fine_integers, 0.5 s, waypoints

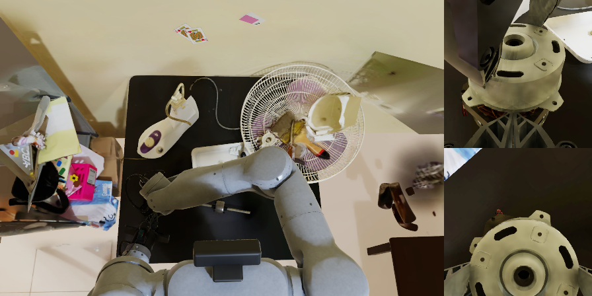R 287 207 94, 17 18 -97, 73 -69 0, 74. L 240 219 56, 82 -20 -54, -24 -97 0, 0. Camera 21 17 1334, 33 -2 -94, -3 -100 1
28720,20693,9361,-27805,-11964,-3512,7384,23983,21852,5613,26412,-3250,14477,0

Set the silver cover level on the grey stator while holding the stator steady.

28614,20943,8417,-27797,-11947,-3513,5458,23671,21952,5229,26541,-3262,14258,0
